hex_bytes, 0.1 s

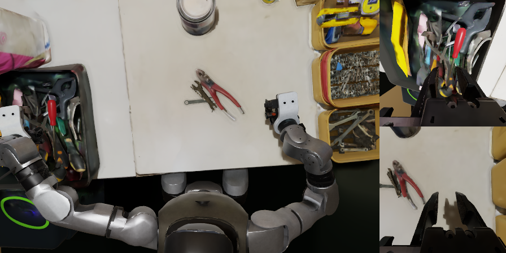R 193 782 2, -15 78 60, 98 6 17, 32. L -481 704 -80, -23 96 15, 96 20 18, 32. Camera 874, -6 99 -9, 100 6 0

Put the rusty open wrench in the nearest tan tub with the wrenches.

7FD79582F8297EF7CA9A98008008008008008009B4
